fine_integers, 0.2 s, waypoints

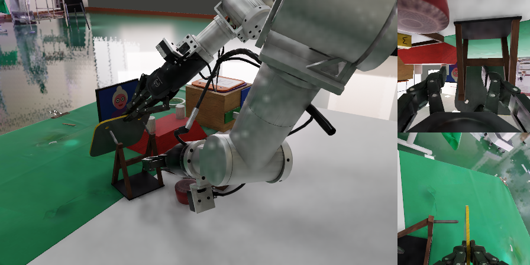R 502 223 180, 61 42 -67, 79 -25 56, 5. L 412 226 89, 81 -42 -41, 46 89 0, 57. Camera -96 820 501, 50 -76 -40, -84 -55 0
50219,22301,18013,20756,18519,12166,526,41202,22633,8879,4796,19523,-3098,5743

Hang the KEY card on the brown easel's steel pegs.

50132,22333,18025,20775,18515,12210,0,41202,22638,8876,4795,19537,-3107,5802
